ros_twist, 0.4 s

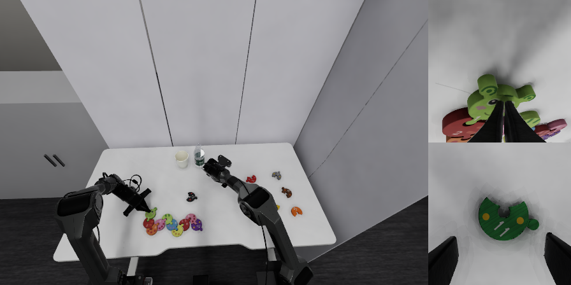R 450 -86 41, 32 -24 -92, -67 -74 -5, 74. L 303 268 27, -19 -51 -84, 67 -69 27, 0. Camera -81 -15 880, 69 -4 -72, -5 -100 1

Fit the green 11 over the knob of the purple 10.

right_twist: {linear: {x: 0.000, y: 0.000, z: 0.000}, angular: {x: -0.01, y: 0.01, z: 0.01}}
right_gripper: {position: 0.075}
left_twist: {linear: {x: 0.000, y: 0.000, z: 0.000}, angular: {x: 0.00, y: 0.00, z: 0.00}}
left_gripper: {position: 0.000}
